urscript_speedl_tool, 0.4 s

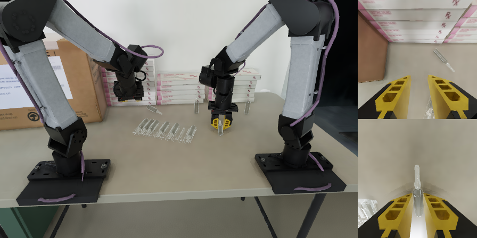R 156 394 679, 0 100 0, 99 0 -15, 18. L -185 318 759, -10 75 66, 99 1 15, 32. Camera 411, 0 47 88, 100 0 0

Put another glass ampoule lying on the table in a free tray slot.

speedl(in_tool([0.000, 0.000, 0.000, 0.00, 0.00, 0.00]), a=5) # right
rq_move(228) # right
speedl(in_tool([0.000, 0.000, 0.000, 0.00, 0.00, 0.00]), a=5) # left
rq_move(167) # left
